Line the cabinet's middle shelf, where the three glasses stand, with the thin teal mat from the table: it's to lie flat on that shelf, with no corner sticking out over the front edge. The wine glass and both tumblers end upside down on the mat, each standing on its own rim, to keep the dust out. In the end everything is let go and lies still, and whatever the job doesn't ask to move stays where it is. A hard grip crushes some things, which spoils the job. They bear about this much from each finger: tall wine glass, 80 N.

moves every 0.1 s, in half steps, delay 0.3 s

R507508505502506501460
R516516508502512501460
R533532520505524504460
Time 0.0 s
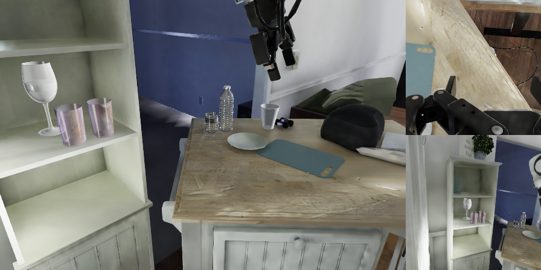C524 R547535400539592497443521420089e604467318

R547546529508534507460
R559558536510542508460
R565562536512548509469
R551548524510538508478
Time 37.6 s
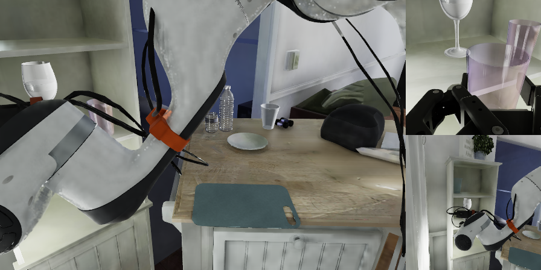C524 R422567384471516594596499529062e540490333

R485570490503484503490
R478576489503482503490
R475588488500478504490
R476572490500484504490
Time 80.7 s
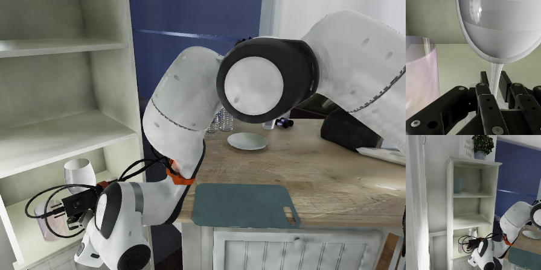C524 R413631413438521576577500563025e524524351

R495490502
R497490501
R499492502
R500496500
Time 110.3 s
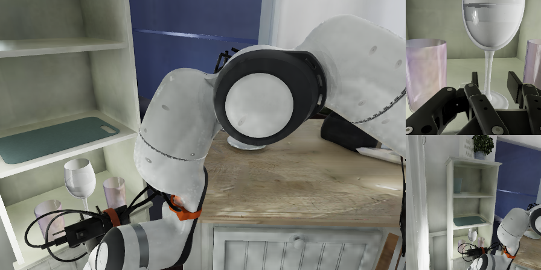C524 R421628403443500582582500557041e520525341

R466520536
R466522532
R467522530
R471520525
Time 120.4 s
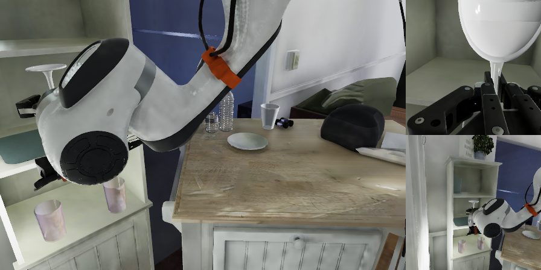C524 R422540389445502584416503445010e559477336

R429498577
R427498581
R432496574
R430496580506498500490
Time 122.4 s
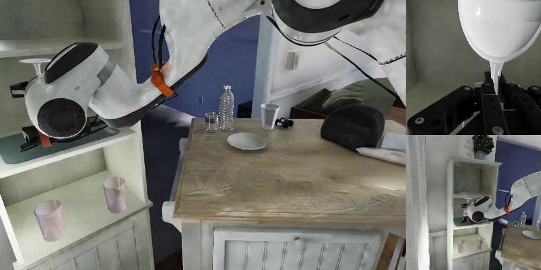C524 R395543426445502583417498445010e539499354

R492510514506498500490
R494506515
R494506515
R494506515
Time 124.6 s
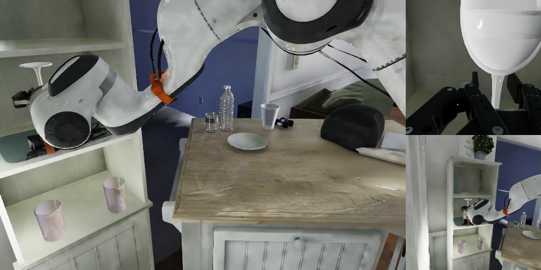C524 R394548428444501583417500444040e537502356

R554472424
R561468421
R572466415
R582464412
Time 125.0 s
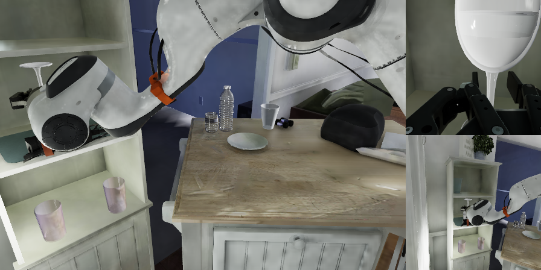C524 R394548425444501583417500444040e538501355

R589466410
R576470433
R578470434
R580472433
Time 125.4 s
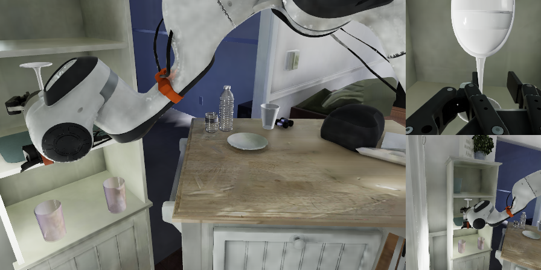C524 R399547413442501582418500442040e542494351

R587472422
R574472439
R575474435
R578476434
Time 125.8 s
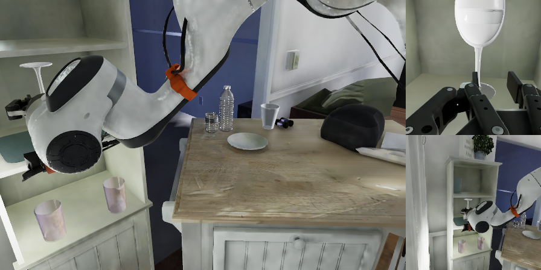C524 R406547403442501582418500442040e547487346

R583480425
R578506428502502501540
R569528435502500501540
R561546449502500501540
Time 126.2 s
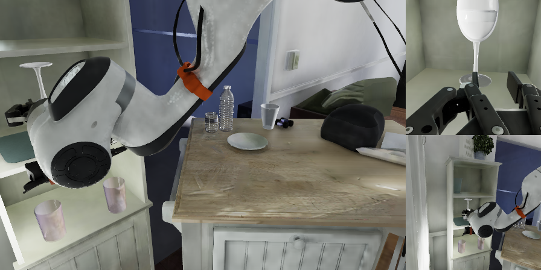C524 R412547394442501582418500442040e551483342

R545560468502500501534
R529566481502500501525
R513574488504498501516
R506550496504498501508
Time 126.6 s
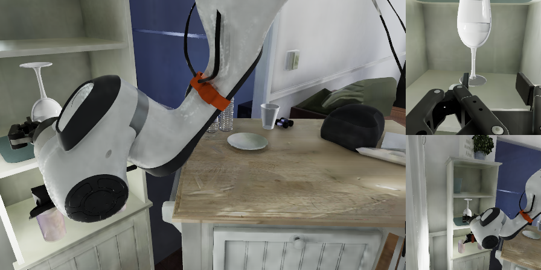C524 R419553384441501581419500441065e553481338

R500556496504496501500
R498558495504496501500
R496568494506496502500
R497548497506498502500
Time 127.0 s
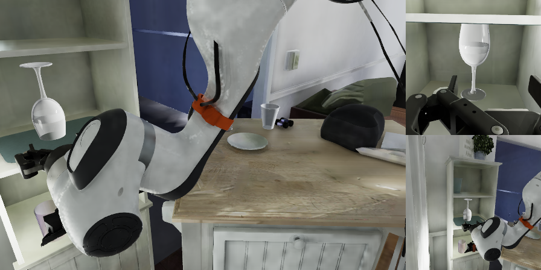C524 R421566382440502580420500440086e549484340

R493554495506496502500
R491558496503496503500
R486568497503496503500
R489548500
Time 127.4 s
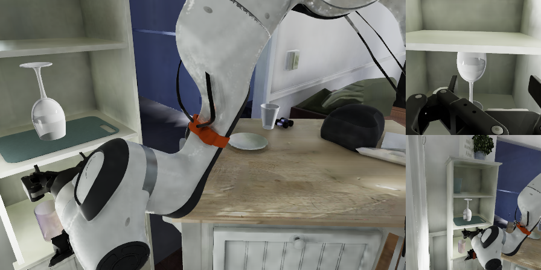C524 R421577381439502579421500438086e544489342

R487552499506498502500e465544518
R486558499506496502500e464550520
R484570496506496502500
R488554502
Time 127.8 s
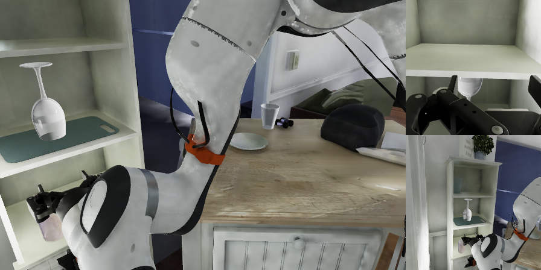C524 R421588380437503577423499437086e539495344

R488558502504498501500
R486560503504496501500
R485570500e470566527
R488550504e478554528
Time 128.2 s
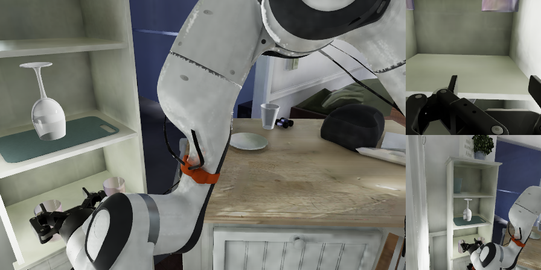C524 R420599378435502576424500435086e533502346

R487558506504498501500
R487566506
R485574505504496501500
R488554504
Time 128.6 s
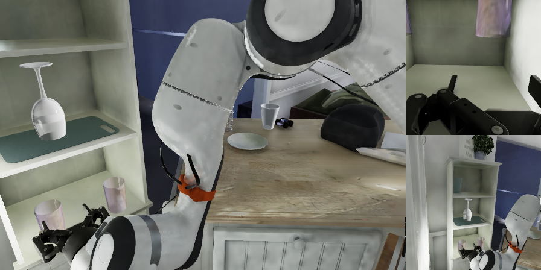C524 R419610377433502574426500433086e529510349

R478556513
R470550521504498501500e481562510
R465548523506496502500e483562506
R467544524506496502500
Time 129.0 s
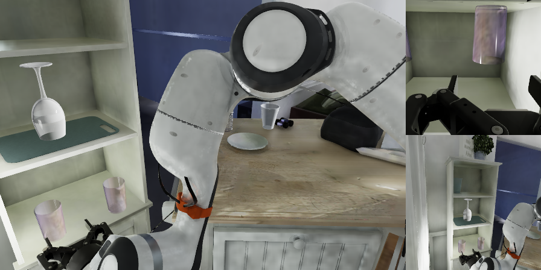C524 R418622376432502573427499432086e526520352

R467530528
R465512529
R465498529
R466492525
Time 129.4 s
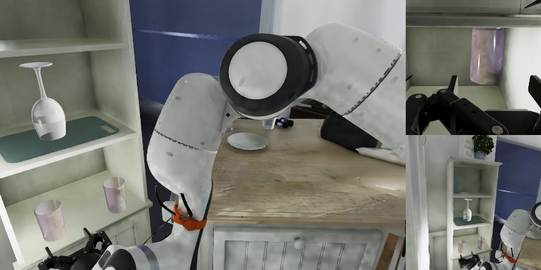C524 R415630379431501572428499431086e523528353

R470490522
R472492521
R475494520504496495500
R475496520504498495500
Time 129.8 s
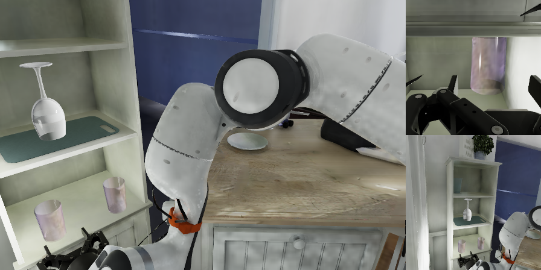C524 R411631382431500573427498431086e523532354

R478496517504498495500
R482494512504498495500
R486494507505496493500e496492488
R490494505505496493500e498490488
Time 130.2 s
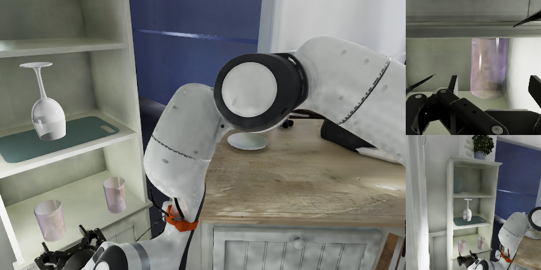C524 R409631384431500573427497431086e522533354

R490492505505496493500
R489488500504496495500
R490486498506496496500
R493486497505498498500
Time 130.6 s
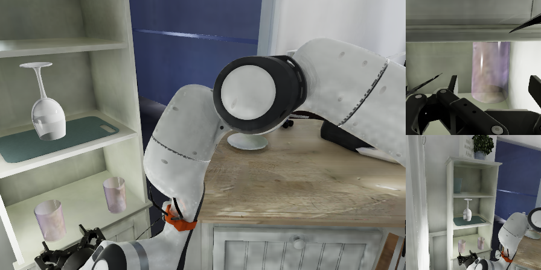C524 R409632386431500573427497431086e522534354

R497488497
R501492498
R504496501
R506500502
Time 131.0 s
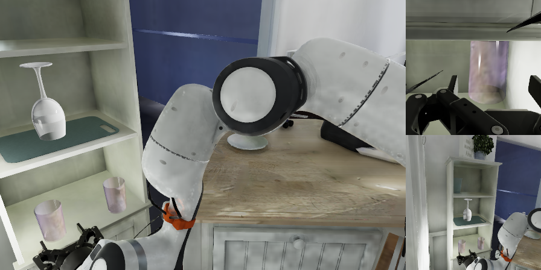C524 R407631386430500572428499430086e522534353

R507502503
R508502501
R506502500
R506502500
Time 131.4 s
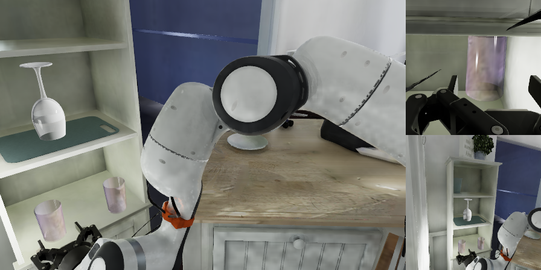C524 R406630385430499571429500430086e522533353

R504500500
hold
hold
hold
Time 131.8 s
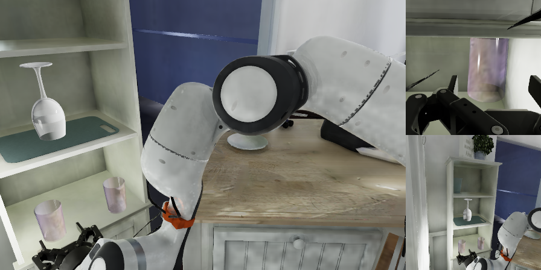C524 R407631386430500572428500430086e522533353

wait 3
R489500513
R477500525
R456500545
R446504556
R448510550
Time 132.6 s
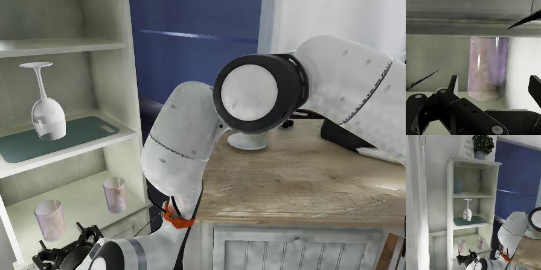C524 R407630386430500572428500430086e522533353

R453516544
R456524536e491550496
R457526533e490550492
R458524531
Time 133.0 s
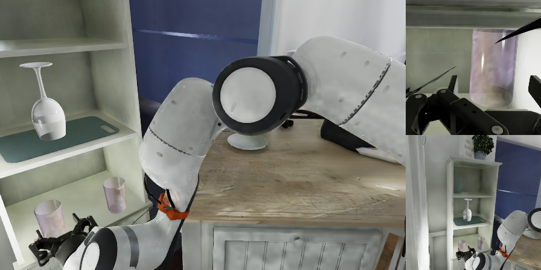C524 R402628392431500572428500431086e522534353

R464520520
R472520511
R479520505
R484520502
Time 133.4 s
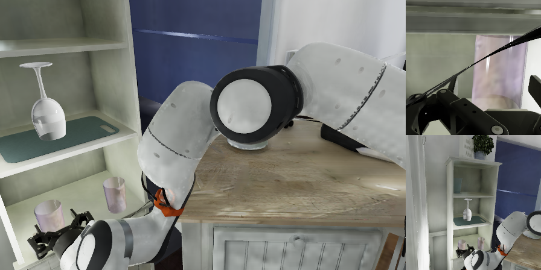C524 R398628397431501572428500431086e522537354

R487518501
R488514502503500499460
R490506505502500501460
R492500503500500500460
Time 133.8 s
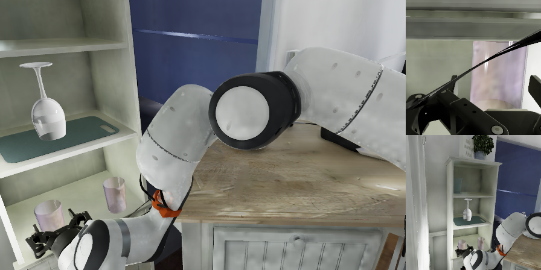C524 R397630397430501572428500430086e521539353

R494496504500500500460
R497494501500498500460
R500494500500500500460
R502494501500500500460
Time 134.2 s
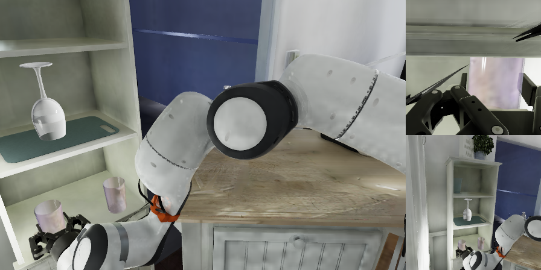C524 R395632398431500572428500431062e521542353

R502494501500500500460
R502494501
R502494501
R502494501
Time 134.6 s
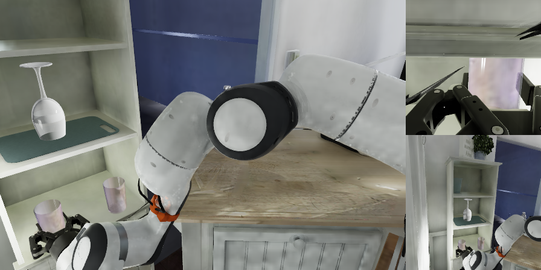C524 R395631398430500572428500430061e521542353

R502494501
R502488501
R502482501
R503474499
R504470500
R505476498
R510486497e500472494
R512496496e500478494
R512500496
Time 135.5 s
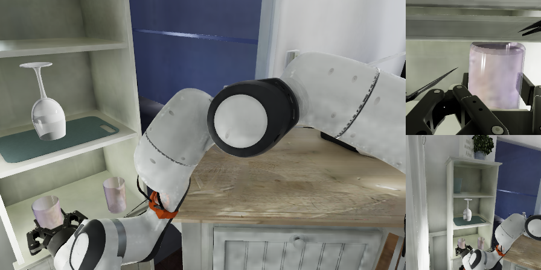C524 R394628398430499572428500430061e521541353

R510502495
R510502495
R509500495
R506498496
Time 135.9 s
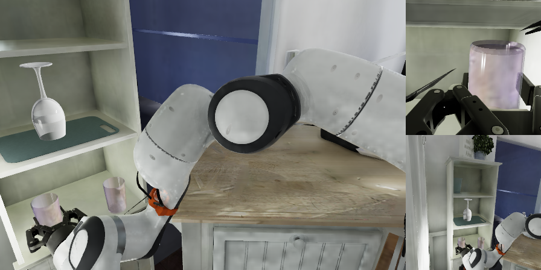C524 R394627398430499572428500430061e521539352

R503496497
hold
hold
hold
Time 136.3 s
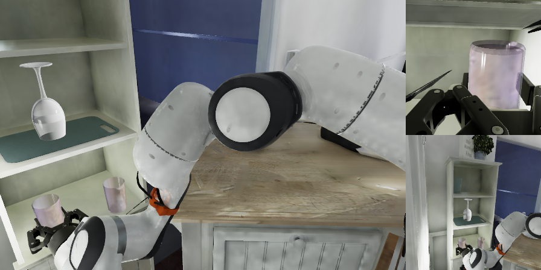C524 R395627398431500572428501431061e521538352

hold
hold
hold
hold
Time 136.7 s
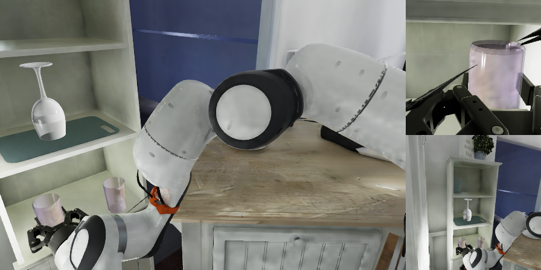C524 R396627398430501572428500430061e521537352

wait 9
R511500487
R526498474
R547494452503500497490
R565486438509500495490
R571478435509500495490
R574474437517500483490
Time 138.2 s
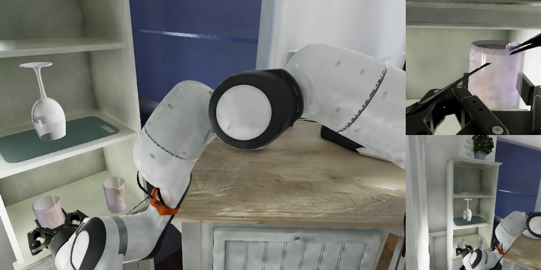C524 R396628396430501571429500430061e521536351

R575470439527502474490
R570466448535502465490
R566464453541502460490
R555458464544500459490
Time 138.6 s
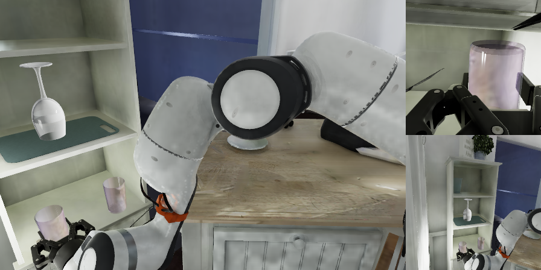C524 R404628387429501571429507430061e521531348

R548454472544500459490
R540448479546500460490
R534442485546500460490
R528438489546500460490
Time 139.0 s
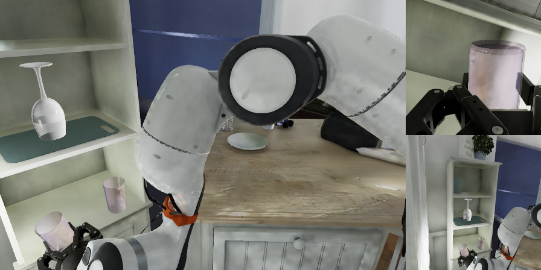C524 R411626379429502571433531433061e522524344

R525434491544500459490
R522432494545500457490
R519434495543500457490
R517436496543500457490
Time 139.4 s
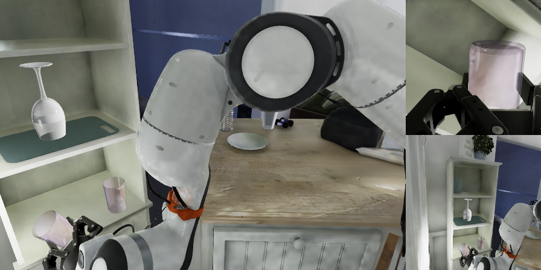C524 R414620377429500570442556441061e523517341

R514436497543500457490
R514438497541500456490
R512438496541500456490
R513438494541500456490
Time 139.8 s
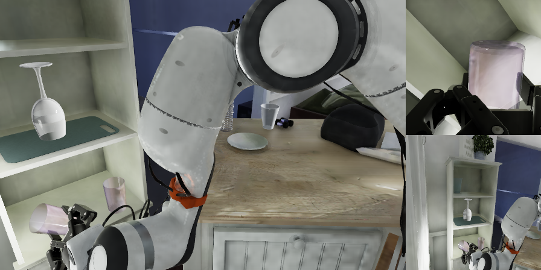C524 R415612377429499570455577455061e526511338

R513438494541500456490
R515438495541500456490
R515440495541500456490
R514440497543500457490
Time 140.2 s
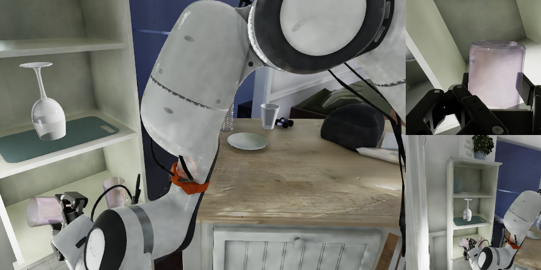C524 R415604378429499570472592473061e529505336

R514440497543500457490
R514440497543500457490
R512440496541500456490
R512440496541500456490
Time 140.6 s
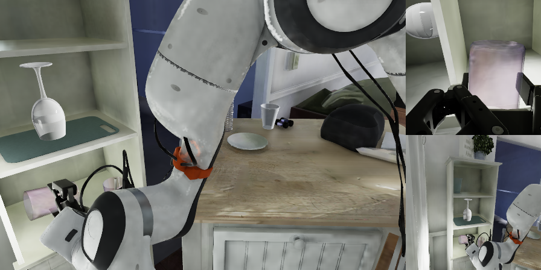C524 R415596378428499570491599492061e532499333

R512440496541500456490
R512440496543500457490
R512442496543500457490
R512442496543500457490
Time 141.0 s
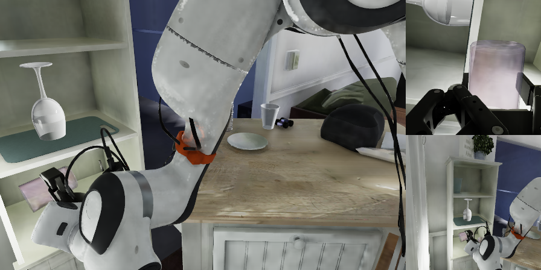C524 R415588378428499569511599512061e536494332

R512442498542500459490
R512442498542500459490
R512442498542500459490
R512442498540500458490
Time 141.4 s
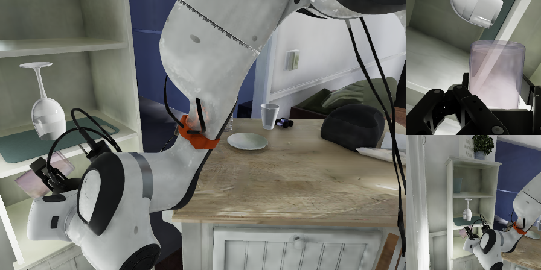C524 R415580378427499569529590532061e540490330

R512442498540500458490
R509444499542500459490
R508448501543500457490
R503456503543500457490
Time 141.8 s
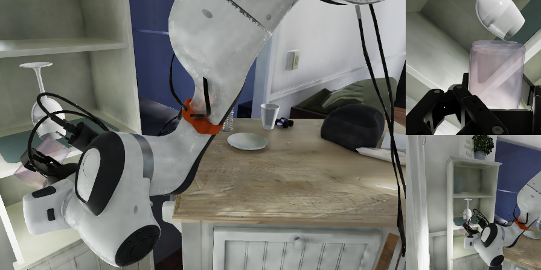C524 R415572379427499568545574549061e544486330

R500460506542500459490
R491466512542500459490
R485472516542500459490
R472480523542500459490
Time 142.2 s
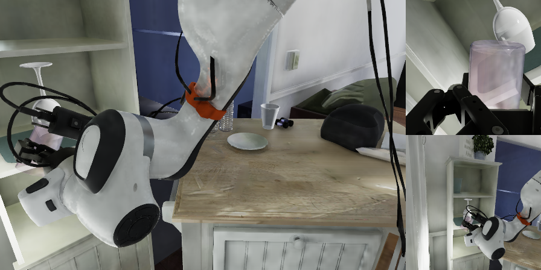C524 R415565380427499568558553563061e547483329

R463486528542500459490
R445492541541500462490
R428502551540500464490
R434508543529498475490
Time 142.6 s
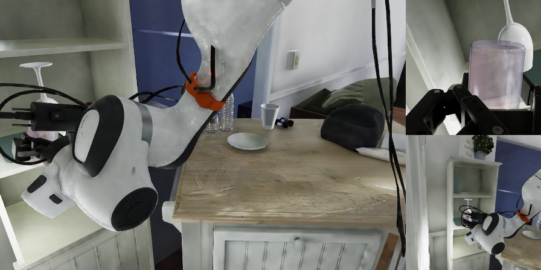C524 R413561383427500568566527571061e548483329

R426514546519498484490
R417516551513498490490
R422514551509498493490
R423512553507498494490
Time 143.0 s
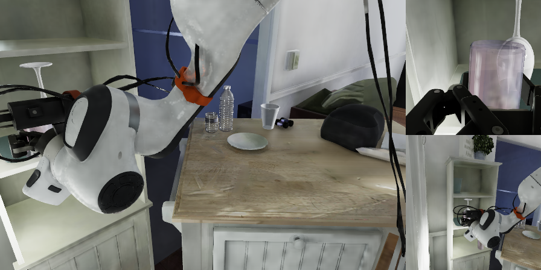C524 R408560389427500569568506573061e545485331

R425512554506496496490
R429510549503496497490
R432508546503496497490
R446508533505498498490
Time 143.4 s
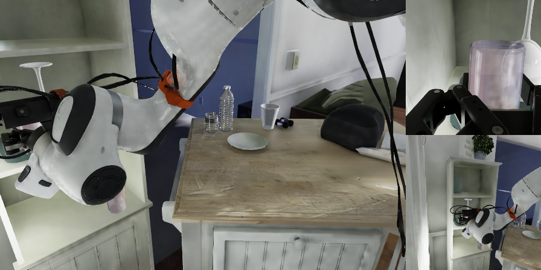C524 R400561396427501569569502573061e539491333

R453510527506498496490
R459514522506498496490
R465520518
R471522519
